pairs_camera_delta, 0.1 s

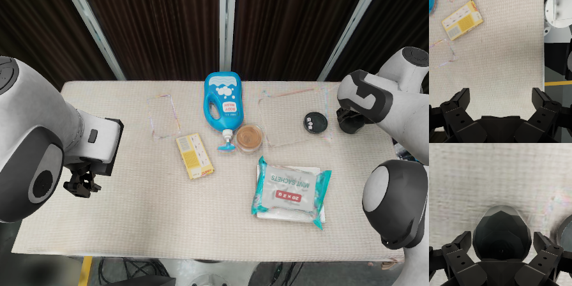R 471 -81 964, 0 37 93, -100 7 -3, 85. L -238 49 598, 0 35 94, -13 93 -35, 85. Camera 897, 0 -38 -93

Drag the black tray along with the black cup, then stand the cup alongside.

R: position x=-1 y=-11 z=-39 rotation rx=-0.6 ry=+0.1 rz=+0.2 grip=+1
